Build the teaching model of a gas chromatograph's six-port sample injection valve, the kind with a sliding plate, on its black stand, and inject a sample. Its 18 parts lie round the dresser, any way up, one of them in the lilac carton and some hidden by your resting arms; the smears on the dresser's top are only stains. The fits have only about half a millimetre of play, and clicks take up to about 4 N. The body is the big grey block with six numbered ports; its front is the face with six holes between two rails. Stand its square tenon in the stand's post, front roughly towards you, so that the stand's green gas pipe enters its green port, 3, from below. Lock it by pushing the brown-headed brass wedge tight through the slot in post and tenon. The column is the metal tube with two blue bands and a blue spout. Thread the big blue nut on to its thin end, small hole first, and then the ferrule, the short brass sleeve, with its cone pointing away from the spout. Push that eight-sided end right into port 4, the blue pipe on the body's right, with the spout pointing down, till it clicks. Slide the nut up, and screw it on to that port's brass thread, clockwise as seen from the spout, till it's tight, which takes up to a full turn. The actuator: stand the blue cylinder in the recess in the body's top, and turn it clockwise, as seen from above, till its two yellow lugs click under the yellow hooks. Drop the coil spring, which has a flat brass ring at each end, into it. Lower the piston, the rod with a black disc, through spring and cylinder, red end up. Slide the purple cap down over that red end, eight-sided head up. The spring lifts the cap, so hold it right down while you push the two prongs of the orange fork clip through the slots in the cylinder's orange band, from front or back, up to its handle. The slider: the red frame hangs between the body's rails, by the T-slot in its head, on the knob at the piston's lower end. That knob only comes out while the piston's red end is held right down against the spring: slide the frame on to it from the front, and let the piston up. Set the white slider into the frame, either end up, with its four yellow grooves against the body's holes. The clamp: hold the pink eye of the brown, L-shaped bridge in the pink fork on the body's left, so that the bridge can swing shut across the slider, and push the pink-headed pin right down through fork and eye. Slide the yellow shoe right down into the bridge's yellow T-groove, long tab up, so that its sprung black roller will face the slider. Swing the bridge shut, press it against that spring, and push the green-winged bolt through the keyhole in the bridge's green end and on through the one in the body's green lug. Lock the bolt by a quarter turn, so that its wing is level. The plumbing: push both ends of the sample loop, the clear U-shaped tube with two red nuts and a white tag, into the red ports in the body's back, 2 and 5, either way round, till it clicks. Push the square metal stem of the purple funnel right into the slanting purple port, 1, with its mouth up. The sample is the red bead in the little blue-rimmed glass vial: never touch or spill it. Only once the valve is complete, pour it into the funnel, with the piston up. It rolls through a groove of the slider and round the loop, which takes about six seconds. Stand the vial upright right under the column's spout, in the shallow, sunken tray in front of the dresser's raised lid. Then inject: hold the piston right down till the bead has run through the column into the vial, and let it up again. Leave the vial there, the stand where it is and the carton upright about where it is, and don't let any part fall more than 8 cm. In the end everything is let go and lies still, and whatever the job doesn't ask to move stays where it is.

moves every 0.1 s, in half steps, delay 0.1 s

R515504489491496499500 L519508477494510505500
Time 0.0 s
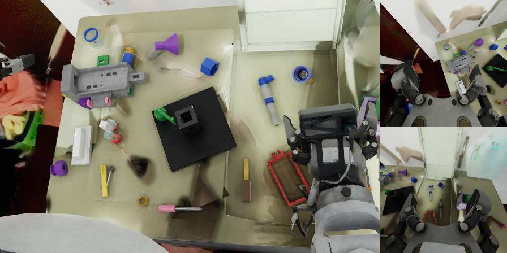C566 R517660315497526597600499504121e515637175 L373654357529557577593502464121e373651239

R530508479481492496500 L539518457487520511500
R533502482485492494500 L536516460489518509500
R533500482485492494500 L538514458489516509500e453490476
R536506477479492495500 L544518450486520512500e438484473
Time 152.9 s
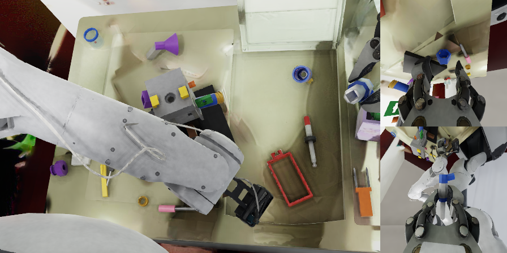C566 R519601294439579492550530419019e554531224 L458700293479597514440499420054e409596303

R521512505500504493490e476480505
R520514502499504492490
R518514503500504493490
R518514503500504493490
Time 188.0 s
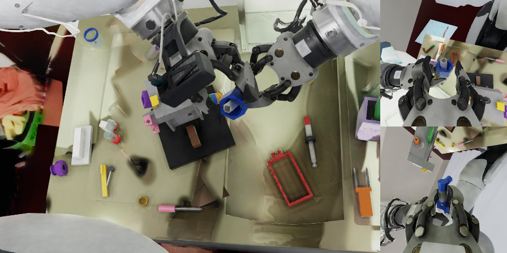C566 R484648315418549471551541425020e557572273 L484637305552562441415542469053e391564306

L473468537
L491490516
hold
hold
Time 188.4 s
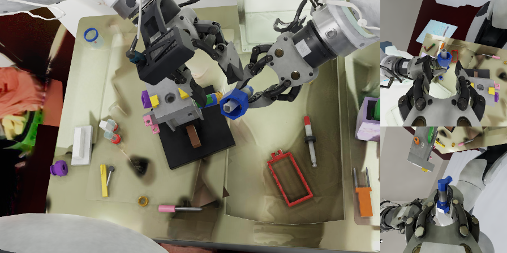C566 R484648315418549471551541425020e557572273 L480632311553562442415543469053e388561306

L477484494516502505490
L455470490533502509490
L445468485537506510493
L444484479535510513500
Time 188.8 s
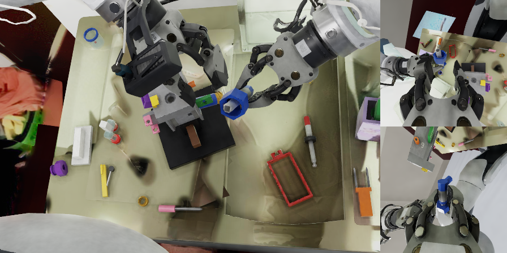C566 R484648315418549471551541425020e557572273 L475630310549572451413543476045e383553303

L443514476531514515500
L445536477525516516500
L461532482516512512500
L467536484513512512500
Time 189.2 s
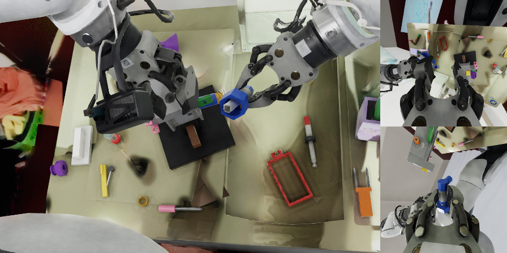C566 R484648315418549471551541425020e557572273 L464634306537585463407537493044e377544299

L463548483515514513500
L462552480514516515500
L462552480514516515500
L462556480517516515500
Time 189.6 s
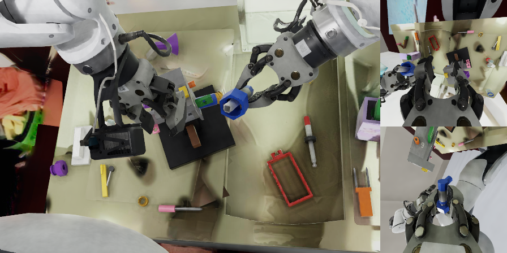C566 R484648315418549471551541425020e557572273 L456643303525592469404528506044e378543298

L462554477514516515500
L462554477512516514500
L462558480513516512500
L459562478513518512500
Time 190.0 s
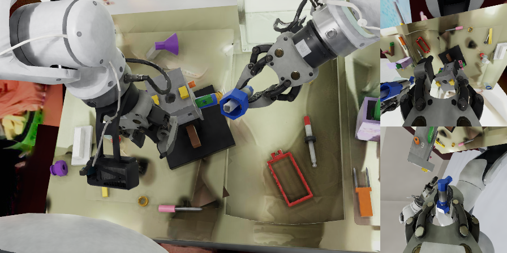C566 R484648315418549471551541425020e557572273 L449654300513597478403517519044e381543298

L473540483507512507500
L476540482505510506500
L471552486511514505500
L463564476510516507500
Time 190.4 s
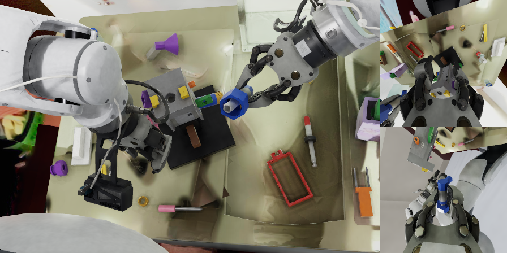C566 R484648315418549471551541425020e557572273 L443664297506599485405510529044e384545300

L474542481505510506500
L476544482505510504500
L472556487509514501500
L463566476506514502500
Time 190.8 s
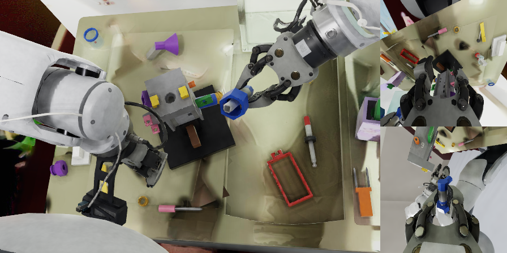C566 R484648315418549471551541425020e557572273 L438674295502600491408505538044e387549302

L474544481503510502500
L474544481502510501500
L475554484506512499500
L466562478504512501500
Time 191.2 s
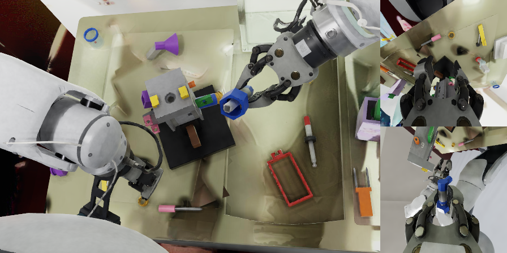C566 R484648315418549471551541425020e557572273 L432685292501600495411503546044e389555304

L477544481503510500500
L481538486502508501500
L484536488503508500500
L483532490503508500500e497532508
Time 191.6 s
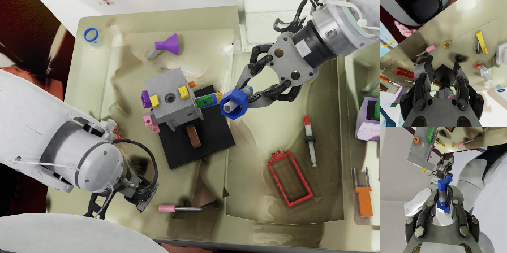C566 R484648315418549471551541425020e557572273 L428694289501600498415502553044e390562306

L486526492503506500500
L489522492
L491516496502502501500
L492514497
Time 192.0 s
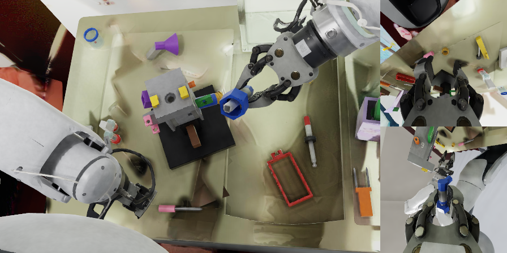C566 R484648315418549471551541425020e557572273 L425699288501600499417501556044e390567307

L494514498503504500500
L494514498
L494514498502504501500
L496510499
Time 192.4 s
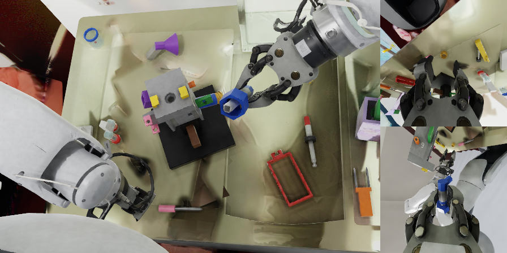C566 R484648315418549471551541425020e557572273 L424702287501600501418501558044e391569308

L497504500
hold
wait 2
L502512501500500497500
L502522501
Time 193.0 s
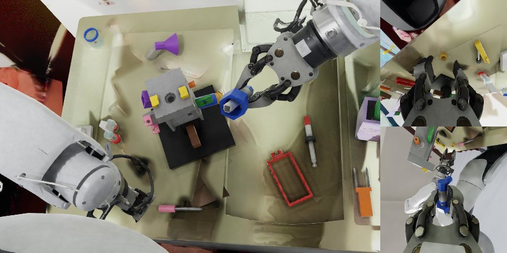C566 R484648315418549471551541425020e557572273 L424703287501600501419501559044e391570308

L500526500
L500516500
L500512500
L500512500500500497500
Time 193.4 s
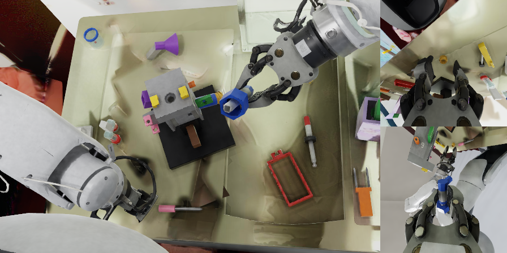C566 R484648315418549471551541425020e557572273 L424707287502600501419501559044e392574308

L501514498
L500516500
L502516501
L501510498
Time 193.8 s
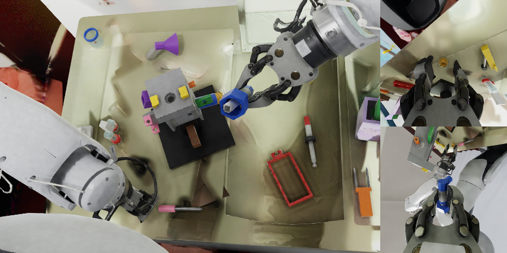C566 R484648315418549471551541425020e557572273 L424710287503600501419502559044e392576308

L501504498
hold
hold
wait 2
L500500500498502499460
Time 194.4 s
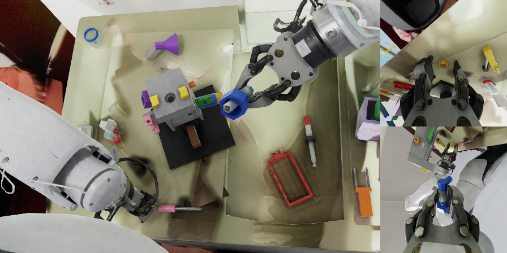C566 R484648315418549471551541425020e557572273 L424710287503600501419502559044e392577308

L500500500498502499460
L497500500500500500469
L499500502500500500481
L499500502500500500481
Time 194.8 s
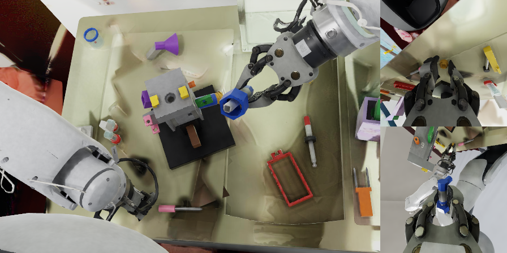C566 R484648315418549471551541425020e557573273 L424711287504600500420503559020e392576308

L499500502500500500481
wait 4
R491518491492506501490 L500470500500496500490
R483536483486510502490 L500440500
R482546474483510503490 L507428497498496499490
R482546474483510503490 L510428497497488498490
R480548473480512503490 L514426495494480495490
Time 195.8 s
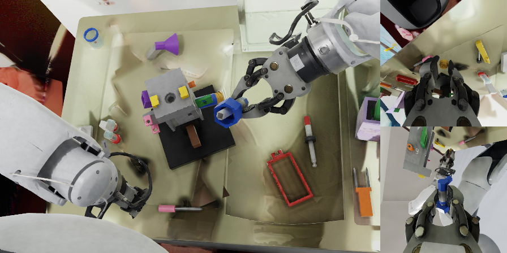C566 R480654313415545473545536418020e557576274 L424700287504600499417504556019e388568307

R482544474483510503490 L514432495494478495490
R482546474483510503490 L512432497495478496490
R476546475480512503490 L515428493494478495490
R477542474483510503490 L514432495495480494490e447464481
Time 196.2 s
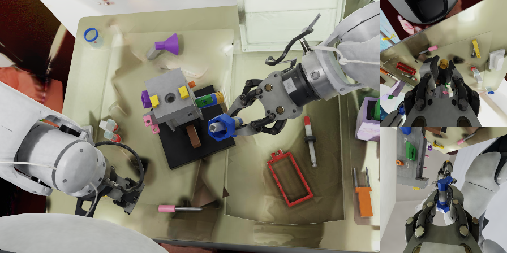C566 R476663308412540475537526411020e557582274 L426686286506600495409508541019e380558305

R474538474483510503490e501536498 L515432496495480494490e448468480
R469536475482510504490 L515428493494478495490
R470534473482510504490 L515430496495480496490
R464530474484510505490 L520432500496482495490
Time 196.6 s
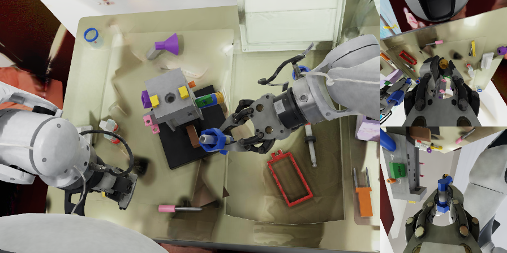C566 R471670304409536477530516406020e556589275 L428672285510599492404512525019e370551300

R458524477484510505490 L525430503496482495490
R454524474484508505490 L525432506496482495490
R449516475485506507490 L533440516501488498490
R448508477485506507490 L538452525504494501490e532458483
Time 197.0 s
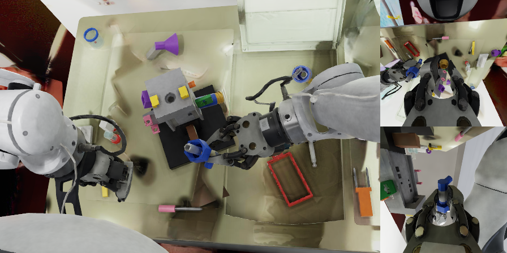C566 R463675300407530481522506403019e554595276 L433659286514599490402515512019e366544296

R451504479488504506490 L542460528e542458483
R466504485492502504490 L526472522
R471500486493502503490 L523488516504500501490
R471498489493504503490e498516496 L522498514
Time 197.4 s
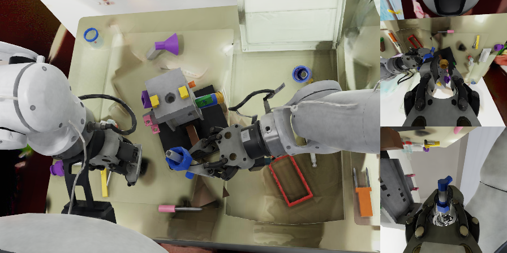C566 R455676297405525481519500402019e552599277 L439652291514599493402515510019e371538293

R471498489495502504490e497516498 L521502512503502502490e541484495
R479498492495502504490 L517502510e540480492
R482500494 L510502510
R482500494496502502490 L510502510502502501490
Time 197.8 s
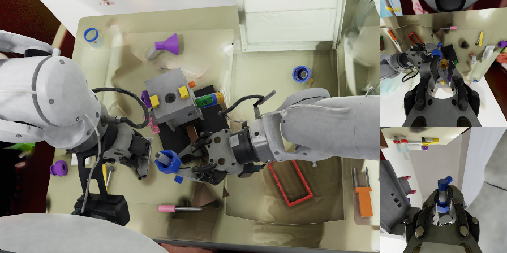C566 R450676295404523482517497402019e551601277 L443653293513599494401513511019e377536293

R483498493 L511502505
R486500492496502502490 L511502505
R486498495 L511500505502502501490e525488493
R491500496 L506500502e521488491
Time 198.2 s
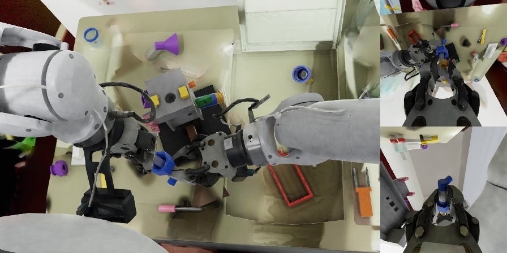C566 R447676295404521483516495401019e550602278 L445653295513599495402513511019e380536293

R494500498
hold
hold
hold
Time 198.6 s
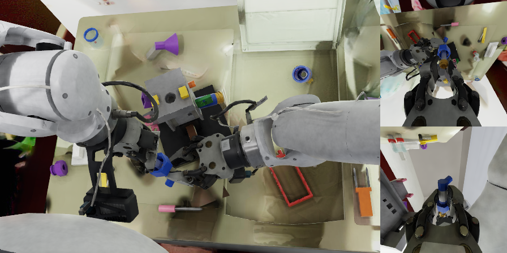C566 R446675294404521483516494401019e550602278 L445653295512599496402512512019e382535292

hold
L501506498
L500510497500500497490
L500512497
L498510499
L498506499
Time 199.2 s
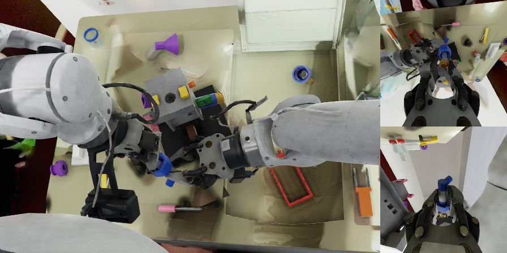C566 R446676294404522483516494401019e550602278 L446654295513599496402514512019e382535293

R500496500 L499506502
R500494500 L500504500
R498494499 L500504497
R497494500 L498504496
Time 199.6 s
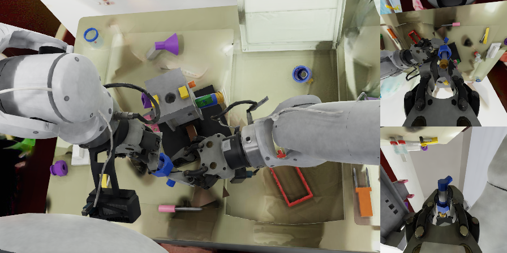C566 R447676294404522483516494401019e550602278 L446655295513599496402514512019e382536293

R498494499 L496504495
R498494499 L495506496
R496494499 L494506498
R496494499 L497508498
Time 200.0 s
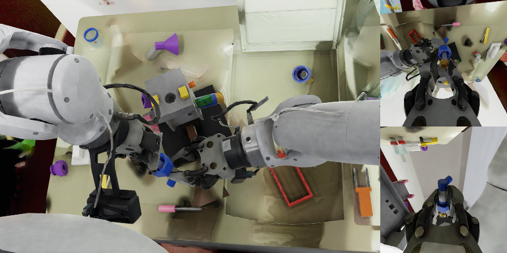C566 R447677294404522483516494401019e550602278 L446655295514599496402514512019e382536293

R497492500 L497512498
R497492500 L498510499
R496490499 L497508498
R494488501 L497506498
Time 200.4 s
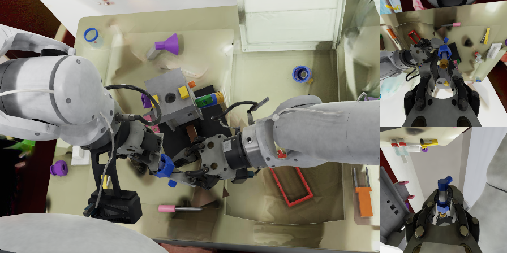C566 R447677294404523483516494401019e550602278 L446656295514599496402514512019e383536294

R494488501 L497506498
R494488501 L497506498
R496488499 L497506498
R494486498 L497504498
R496488499 L497504498
R494488501 L497506498
R494488501 L497506498
R494488501 L497504498
R494488501 L497504498
R494488501 L497506498
R494488501 L496500499
R494488501 L494494498
R496490499 L494490498
R497496498 L494488498
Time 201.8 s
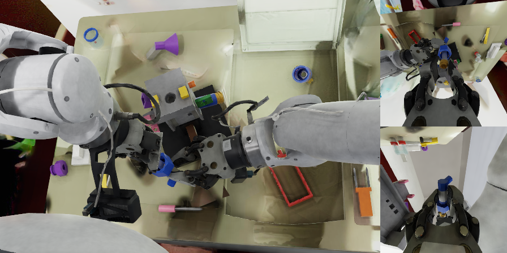C566 R447676294404522483516494401019e550602278 L446654295514599496402514512019e382536293

L494494498
R502504501 L496500499
R503506500 L497502498
R503508500 L497502498
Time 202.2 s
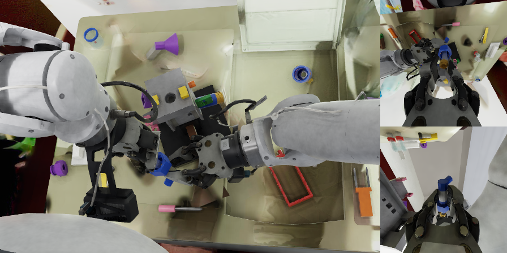C566 R446675294404520483516494401019e550602278 L446653295514599496402514512019e381535292

R503508500 L497502498
R503508500 L497502498
R503508500 L497502498
R503508500 L497502498
R503506500 L497502498
R503506500
R503506500
R503506500
R503506500
R504506498
R506506499
R504506498
R504506498
R504506498 L500496503
R504506498 L500494503
R504506498 L500496503
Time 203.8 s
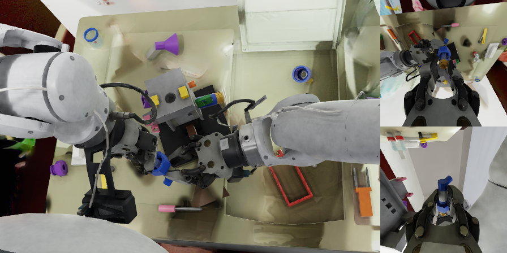C566 R446675294404520483516494401019e550602278 L445653295513599495402514512019e381535292

R503504500
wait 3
L502504501
L503508500
L501510498
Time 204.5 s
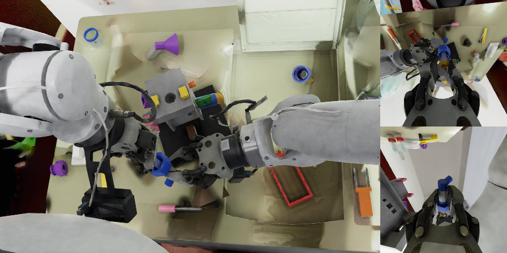C566 R446675294404521483516494401019e550602278 L445653295513599495402514512019e381535292

L501510498
L501506498
L504504498
L501504498
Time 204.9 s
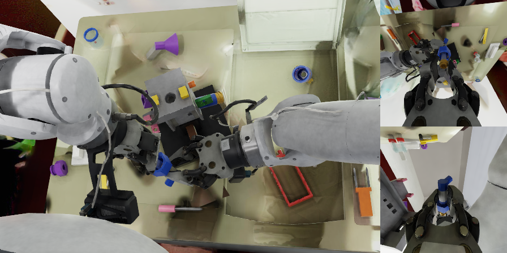C566 R446675294404521483516494401019e550602278 L445654295513599495402514512019e382536293

L497504498
L497502500
L498504503
L500504503
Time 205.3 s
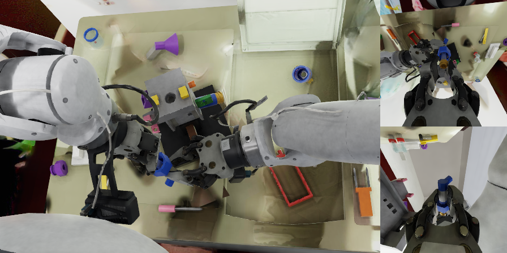C566 R446675294404521483516494401019e550602278 L445655295513599495402514512019e382536293

L503502502
L502506501
L500508500
L500506500
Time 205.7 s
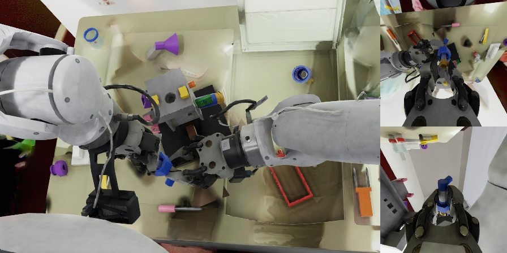C566 R446675294404521483516494401019e550602278 L446655295513599495402514512019e382536293

L500504500
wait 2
L500510500
L501516498
L501514498
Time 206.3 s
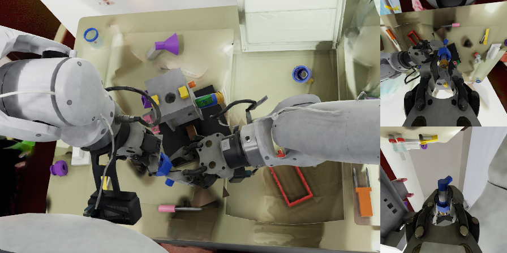C566 R446675294404521483516494401019e550602278 L446657295513599495402514512019e383537294

L502514501
L502516501
R497494500 L500518500
R494490501 L500514500
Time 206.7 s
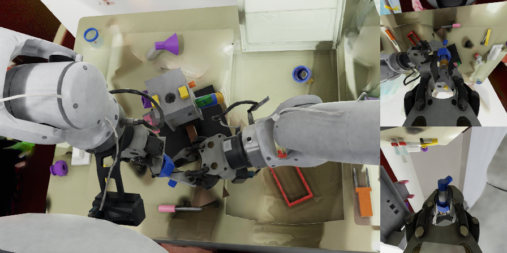C566 R447677294404523483516494401019e550602278 L446659295513599495402514512019e384538295

R493488500 L497508500
R492488501 L497506500
R493488500 L497506500
R493488500 L497506500
R493488500 L497506500
R493488500 L497506500
R493488500 L497506500
R494490501 L497506500
R494490501 L497506500
R494490501 L497506500
R494490501 L497506500
R494492501 L497506500
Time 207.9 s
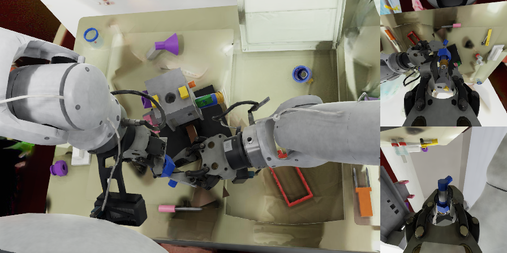C566 R447677294404523483516494401020e550602278 L447659295514599495402514512019e385539296

R496494499 L497506500
R506516499 L498504499
R508516499
R508516499
